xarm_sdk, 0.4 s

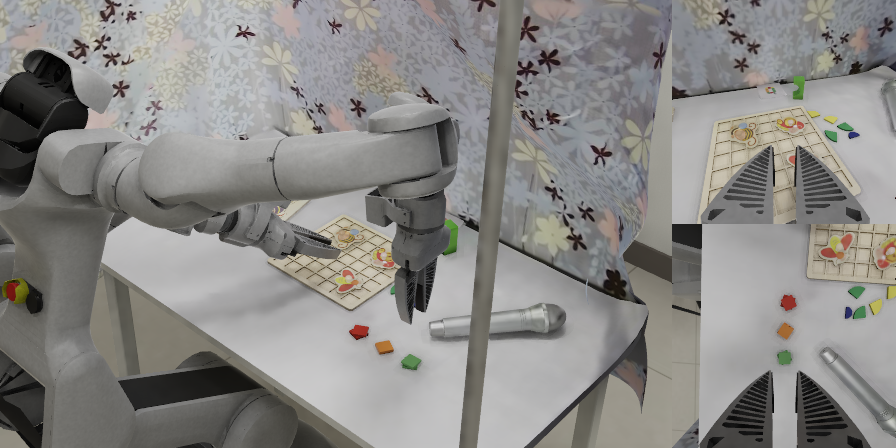R 407 -297 122, 0 0 -100, 100 7 0, 31. L 491 -22 67, 79 -25 -56, -29 -96 1, 28. Camera -683 -1147 1235, 60 57 -57, 69 -73 0
right.set_servo_cartesian([406.9, -296.9, 121.6, 179.9, -0.1, 93.7])
right.set_gripper_position(218)
left.set_servo_cartesian([490.6, -22.2, 67.5, 179.5, -55.8, -16.7])
left.set_gripper_position(198)

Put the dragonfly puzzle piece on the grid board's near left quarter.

right.set_gripper_position(217)
left.set_servo_cartesian([480.0, 28.8, 66.8, 180.2, -55.1, -14.1])
left.set_gripper_position(214)
